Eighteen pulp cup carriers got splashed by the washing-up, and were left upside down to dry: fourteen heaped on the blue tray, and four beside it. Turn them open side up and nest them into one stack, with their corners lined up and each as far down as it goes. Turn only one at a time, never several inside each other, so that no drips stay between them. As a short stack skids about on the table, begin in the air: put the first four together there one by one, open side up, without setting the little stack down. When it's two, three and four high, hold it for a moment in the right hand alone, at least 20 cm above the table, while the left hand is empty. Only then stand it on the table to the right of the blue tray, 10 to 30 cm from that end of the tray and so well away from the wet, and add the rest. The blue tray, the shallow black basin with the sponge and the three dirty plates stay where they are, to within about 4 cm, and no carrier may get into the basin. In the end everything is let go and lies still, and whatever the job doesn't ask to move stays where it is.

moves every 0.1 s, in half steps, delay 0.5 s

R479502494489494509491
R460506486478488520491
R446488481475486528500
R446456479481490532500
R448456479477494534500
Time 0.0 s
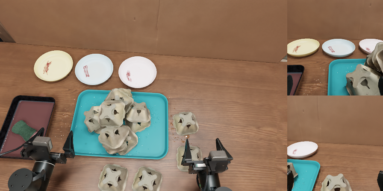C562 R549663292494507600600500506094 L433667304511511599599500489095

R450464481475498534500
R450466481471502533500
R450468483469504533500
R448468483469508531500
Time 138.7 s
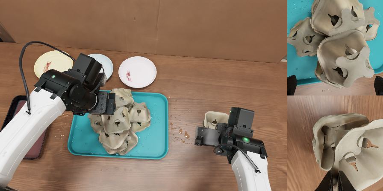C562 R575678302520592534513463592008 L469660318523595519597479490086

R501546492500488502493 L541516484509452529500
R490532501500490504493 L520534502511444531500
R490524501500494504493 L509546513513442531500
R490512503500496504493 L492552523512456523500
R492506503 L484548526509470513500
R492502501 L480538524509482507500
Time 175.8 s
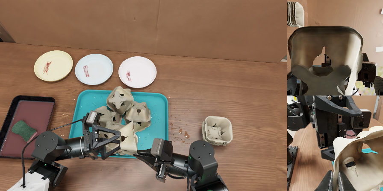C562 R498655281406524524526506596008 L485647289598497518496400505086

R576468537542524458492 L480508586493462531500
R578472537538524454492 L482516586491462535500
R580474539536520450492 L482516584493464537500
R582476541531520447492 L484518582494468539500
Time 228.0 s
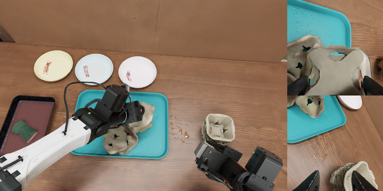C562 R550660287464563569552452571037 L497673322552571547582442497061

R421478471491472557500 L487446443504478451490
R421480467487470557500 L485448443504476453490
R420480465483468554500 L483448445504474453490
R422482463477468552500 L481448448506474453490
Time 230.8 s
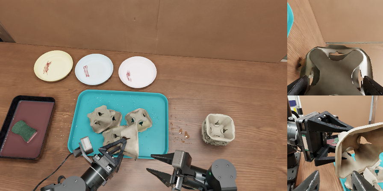C562 R507653275405511528529507595037 L490651288563508577510401503061

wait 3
R477508508504500502500
R454516518508502503500
R450522527498506504500
R463522534490512501500
R477512532492514501500
R482504526496512500500
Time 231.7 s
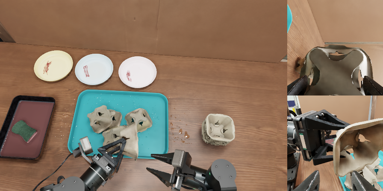C562 R506652275404509528528503596037 L490650288563508577509400503061

R492500519498510500500
R497498514498508500500
R501494510500506500500
R501492508
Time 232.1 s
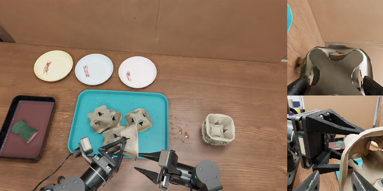C562 R498656277404508526526503596037 L490650288563508577509400503061

R501492506502502502462
R501492506502502502462
R500494502500502500488
R500494500500500500492
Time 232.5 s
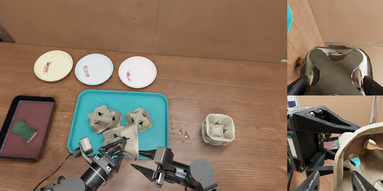C562 R496657279405509529529505596037 L490650288563508577509400503061

R500496500500498500492
R498496500500498500492
R500496500
R500494500
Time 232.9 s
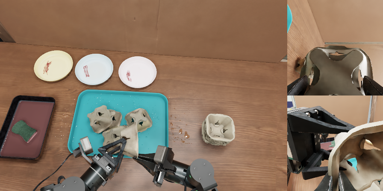C562 R497656279405508531531505595008 L490650288563508577509400503061

R500494500 L476498500498500502526
R500496500 L454498500496502504526
R523498506506508495492 L439510516489508513521
R543498512509516489492 L441526530480516522500
R539490508513514491492 L471520517483520516500
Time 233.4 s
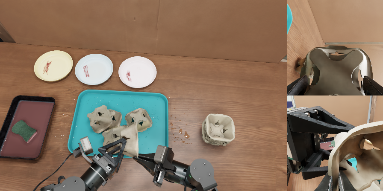C562 R497657280405509531531505595008 L490650288563508577509400503061

R541482512525516486492 L487526511483530516500
R550486515524522478492 L484538518478534522500
R540488514524518482492 L485536515482528522500
R544482518530520477492 L493538511480534522500
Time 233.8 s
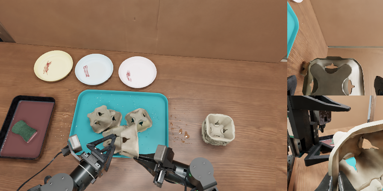C562 R500659280407514534535510593008 L478651293559517579516402509086

R554488523525524472492 L484542518478534524500
R544490522524520476492 L486534517484528520500
R546486524527520471492 L486534517484530520500
R554492523523522466492 L476540522480532524500
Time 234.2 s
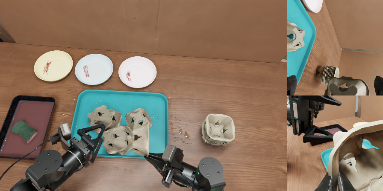C562 R507658281412519543544501590008 L471655300560531573526405519086

R546492522521520470492 L480526520488524517500
R548488524523518466492 L478532522488526519500
R559494525518520460492 L470538527482528522500
R548494522517516468492 L474528526488522517500
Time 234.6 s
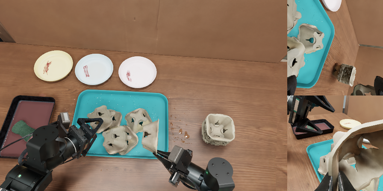C562 R513658283419526552552492585008 L467662304562548562539413529086

R551494525517514462492 L471532529490524519500
R559502525510516459492 L463536532484524524500
R548500522511514465493 L469532529488518519500
R552500523510512461492 L467538531488520521500
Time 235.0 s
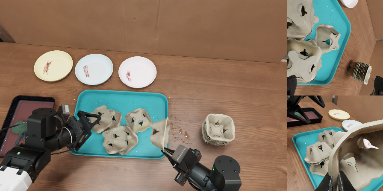C562 R522658285430536561559481578008 L462667310560563548552423536086

R560502522506512455492 L459544532482520526500
R552500521507510463492 L465542529486516521500
R554500521506508459492 L476558526488514521500
R560504520502510456492 L486568525486514521500
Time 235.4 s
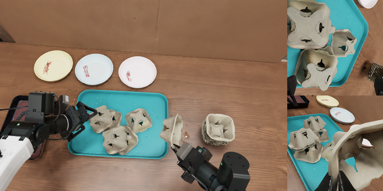C562 R529657288441544568561469573008 L457672316557574537564432537086

R550502519503508464493 L490562517486510517500
R556504519500508458493 L492544499487506511500
R564506518496508454493 L497520488493504507500
R577504525491506449493 L499512490494502505500
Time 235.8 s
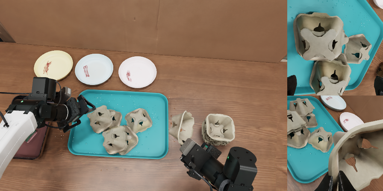C562 R536657289453554570559460570008 L453677322551581527573442536086

R581504525489506445493 L501514488494502503500
R580504523487502443493 L501512488494502501500
R582504520485500443492 L499512488494502501500
R584504520483498445493 L499512490
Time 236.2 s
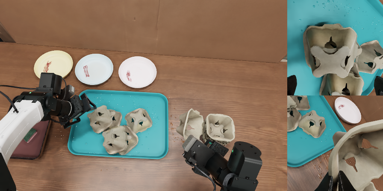C562 R543657292466563570554452570008 L451684326547586522578448536086

R582506518481496446493 L499510492
R582506518477494448493 L499506494
R582506516475494448493 L499506494
R580510515473492452493 L499506494
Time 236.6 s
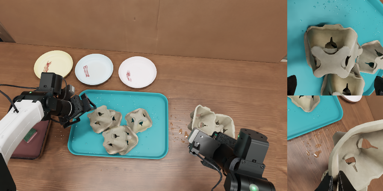C562 R554657296484576563543448574008 L451684325546586521578450536086

R573510511474490456493 L500504496
R561508508479492464493 L500504496
R547514504483492471493 L500504496
R534518499488494479493 L500504496
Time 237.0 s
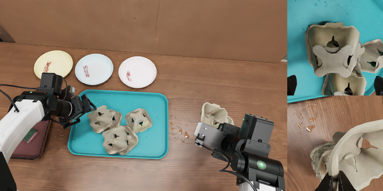C562 R564658299500586551529451582008 L451685325546587520579450536086

R528522497490496483493 L500504496
R524522500493498487493
R520524500493498489493
R518528496491498491493
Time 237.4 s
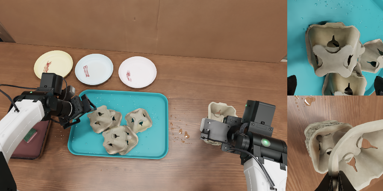C562 R572659302513590541518457589008 L451685325546587520579450536086

R518532494489498491493
R516532495489498491493
R513530493491498493493
R509526491493498495493
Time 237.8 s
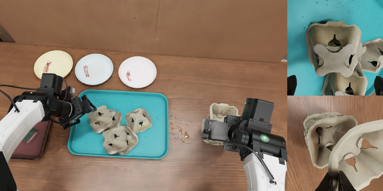C562 R574660303516591539514459590008 L451685324546587519579450536086

R507524489493498495493
R507522489493500495493
R507520491494500497493
R507520491496500496493
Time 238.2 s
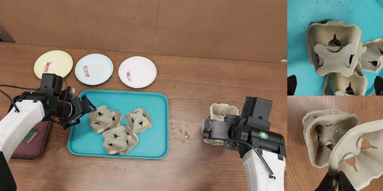C562 R575662303518591537513460591008 L451685324546587519579450536086

R505516493
R503510494
R504504498
hold
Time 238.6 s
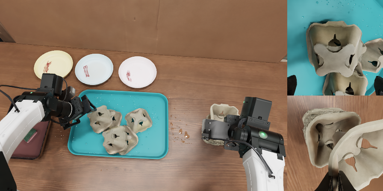C562 R576663303519591537512461591008 L451685324546587519579450536086

hold
hold
hold
hold
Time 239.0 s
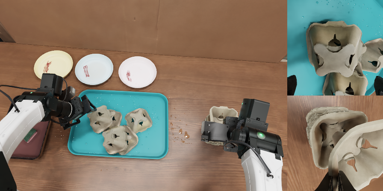C562 R576665302520591535511462592008 L451685324546587519579450536086

R504522498504500500493 L513526505
R508548495510500499493 L525554510
R503540488506500499493 L523548508
R497526488 L520538502496500500500
R496516500 L517526512
R496516500 L517526514
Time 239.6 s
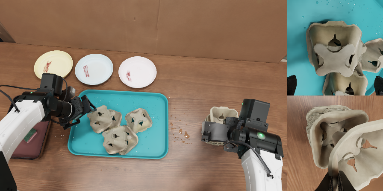C562 R577666303521591536511461591008 L451686324546587520579450536086

R496516498 L515526509
R496506500 L509514507
L505504508
R496496500 L503500506
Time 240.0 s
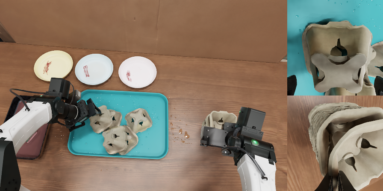C562 R578674302522590538512459591008 L455694325547586519579450535086

R496496502 L501500508
R496496502 L501500506
R496496502 L501500506
R496496500502498502526 L500500504500498502460
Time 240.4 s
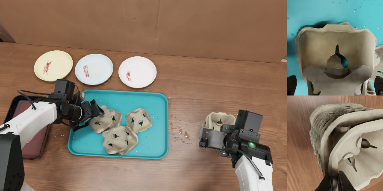C562 R578676301522590538512459591008 L457697325547587517579450535086

R496496500502498502526 L500498502500500502460
R496498500502498502517 L500498502500500500460
L498498502500500500460
L498498502500500502460
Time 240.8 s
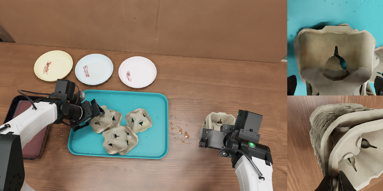C562 R578676301522590538512459591008 L457697326546587518579450536086

L498498502500500500460
L499484512506500499490
L500468522512500499490
R497472490500500502505 L496456520510500499490
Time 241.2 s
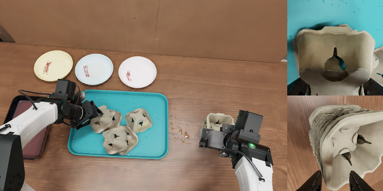C562 R577676301521590539511458590032 L457697326546587519579450536062

R490444479503500506505 L490442517510500499490
R488426481507500505500 L489438513512500499490
R478414504520500516500 L485420509516502495490
R463422510525500528500 L477402508517502490490
R443438513524500540500 L486396501520506480490
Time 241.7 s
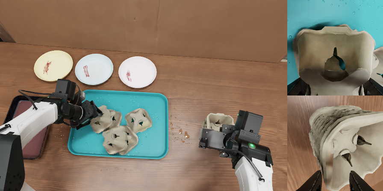C562 R577676300520590538511459591035 L457697326546587518579451536062

R429444519524500546500 L504396496523510470490
R422450523523500552500 L522406482521512464490
R416454524521500554500 L536414473520514460490
R412456522517500557500 L545426462518514458490
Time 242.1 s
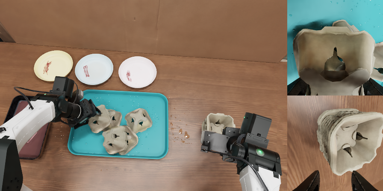C562 R574667296514590541514457589037 L455691325546587517579452538062

R408460523515498557500 L548438451514514457490
R405464517511496557500 L550442453514512457490
R402470505508494560500 L552442453514512457490
R403476491502492560500 L553442449512510457490
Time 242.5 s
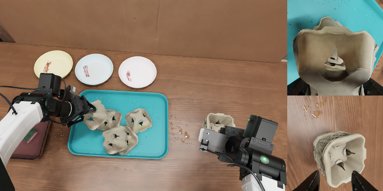C562 R565662298495586551524452584037 L455678323557579523573439531062

R404476483500490560500 L557442446508512455490
R407476475496488561500 L559444444506512455490
R408476464494486561500 L559446442506514455490
R414476456492484561500 L557448438504514457490
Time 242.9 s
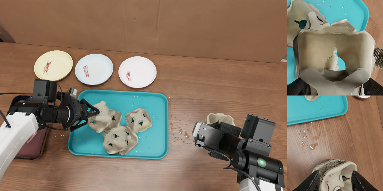C562 R553658301473577558534451580037 L461672317571566524562425524062

R415474452489482559500 L554448437502514458490
R419474447487478557500 L552450437500514458490
R422474443485476558500 L550452435496514458490
R426474441483474556500 L548458433492514459490
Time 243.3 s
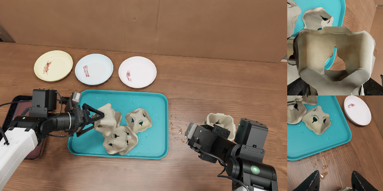C562 R541656298451566557542460581037 L469666311583550526548413515062

R426472439483474554500 L546462433490514461490
R430472442483472550500 L540468436487514465490
R439476445478474544500 L535476443483512471490
R447482453477478538500 L528480453486510477490
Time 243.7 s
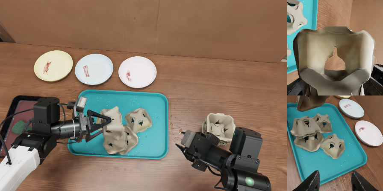C562 R530654290431551551544474586037 L477658304592531525530405505062

R465488467480484526500 L515488468487508485490
R468492475478488522500 L510490477491504489490
R470496483482488518500 L510492479495504488490
R470500483479490516500 L512494479497504490490
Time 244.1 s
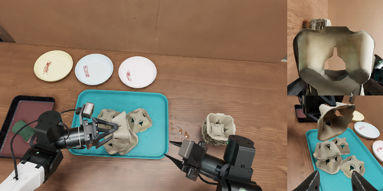C562 R520651283416536540537485592037 L484652296597511520512401499062

R472502484479492514500 L508498483493502493490
R474500484481492512500 L509498485495502492490
R477504486479492512500 L507496487497502492490
R479504490481492512500 L507498487497502494490
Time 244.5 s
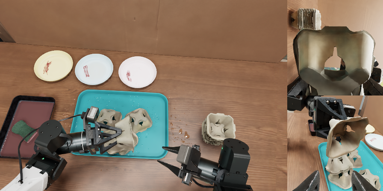C562 R515650280410527533532490594037 L487649292599503516503400501062

R481504490481494510500 L507500487497502494490
R485504489483496508500 L503500490
R489504493484496505500 L501504492
R494504497486498503500 L499502494
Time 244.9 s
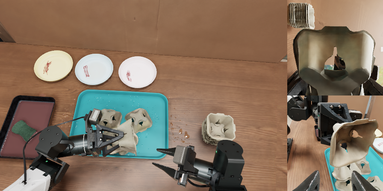C562 R511649278407523529528494596037 L489648290599499514499400502062

R494504497490498501500 L499500494
R494502497492498501500 L497500494
R494502497492498501500 L497500494
R496502498492498501500 L497500494
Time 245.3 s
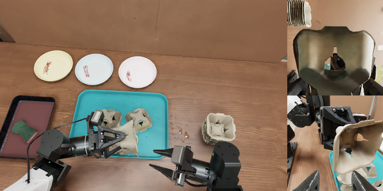C562 R509649277406521527527498596037 L490648289599497513497400503062

L500498496
L500496496
L500496496
R500496502 L500496498
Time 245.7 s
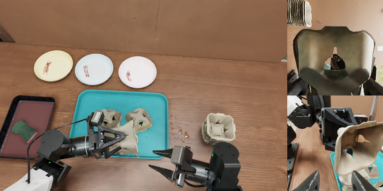C562 R509649277406521525526500597037 L490648289599497514496400504062

R500494502
R500494502
R500492502
R500492500
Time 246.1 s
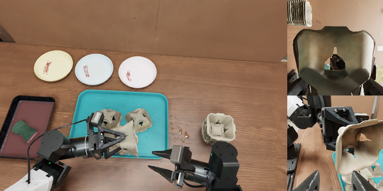C562 R509650276405522524526503597037 L490648289599497513496400503062

R500494500
R500496500
hold
hold
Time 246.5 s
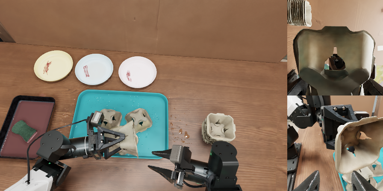C562 R509651276405522524526504597037 L490648289599497513496400503062

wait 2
R477502514
R454508526500496502500
R450522529490500501500
R460544528476508498500
R474544521478512498500
R482540518482512498500
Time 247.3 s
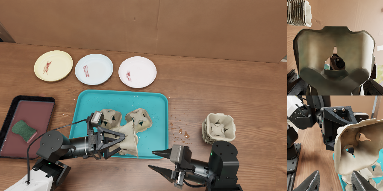C562 R507648277405520523524499597037 L490648289599497513496400503062

R493536513484510498500
R499536510486510497500
R503532508490508497500
R503530506490506497500
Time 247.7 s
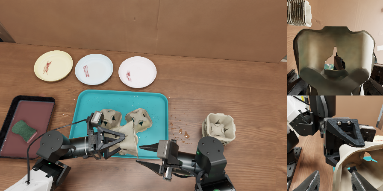C562 R499648280404519519519498598037 L490648289599497513496400503062

R502530504492506497462
R502528504492506497462
R502524502494504499488
R502522500496502498492
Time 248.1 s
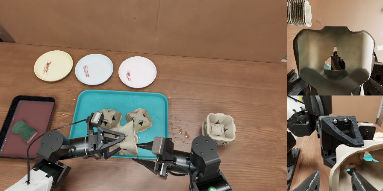C562 R497649281404520521521501598037 L490648289599497513496400503061

R502522498494500497492
R502520498494500497492
R502516498
R502514498
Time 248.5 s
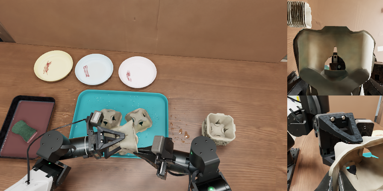C562 R497650282404520522523502597008 L490648289599497515496400501061

R502512498 L480500498496498500526
R502510498 L459502496496496502526
R525508506505508491492 L446514501497486512521
R548490518515518489493 L443532513502474522500
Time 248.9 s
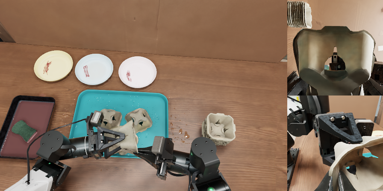C562 R497650282404520522523502597008 L490648289599497514497400501061

R567482528524526482493 L450542521511472531500
R573460531538528476493 L455546530515472537500
R574450535545526470493 L458542542520476542500
R574438541551524465493 L458532548526478546500
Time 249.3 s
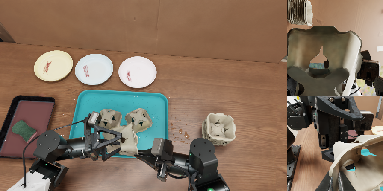C562 R498655280405525521523508597008 L485649288599500516499400510086

R576440541548522459493 L458532548527484550500
R578444541546520456493 L458536548525490552500
R578446541544518452493 L458540548521496554500
R580448543539518448493 L460544546517500555500
